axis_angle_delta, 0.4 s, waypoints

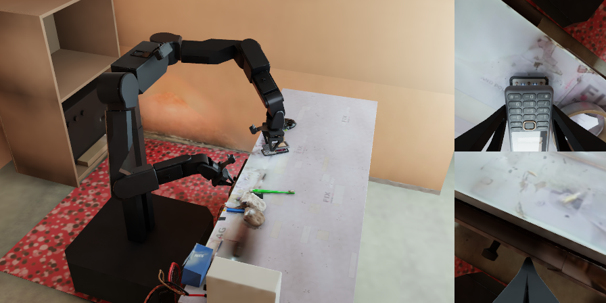R 407 -76 -45, 65 33 -68, 46 -89 0, 0. L 509 129 36, -8 -5 -100, -59 81 0, 50. Camera 900 -1533 1167, -28 78 -56, 94 33 0

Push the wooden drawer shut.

right position: -0.3 -0.3 0.7; rotation: -0.15 -0.76 -0.63 0.6; gripper: 4.0
left position: -0.2 -0.1 0.0; rotation: -0.55 0.83 -0.07 0.4; gripper: 0.8
